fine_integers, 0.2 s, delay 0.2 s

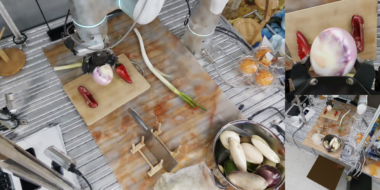R 496 8 148, 1 0 -100, 100 -7 1, 81. Camera 623 546 990, -24 -39 -89, -88 48 2
49592,814,14758,22963,21346,118,8078

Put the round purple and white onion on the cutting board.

49050,667,12276,23010,21385,-59,4091
